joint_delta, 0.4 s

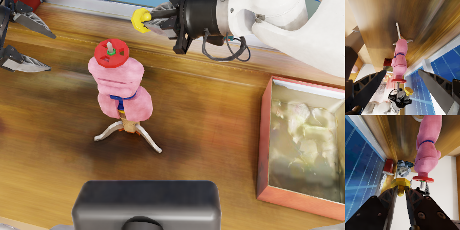R joints 34 -42 -31 -103 -92 -7 -25, 473 32 399, 32 86 -40, -95 26 -20, 16. L joints -64 -44 81 -82 94 5 74, 426 238 358, 8 -68 -73, 99 11 1, 82. Camera 0 -25 854, 49 2 -87, 2 -100 -1

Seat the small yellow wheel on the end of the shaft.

R534420510580477458380484 L500500500500500500500501
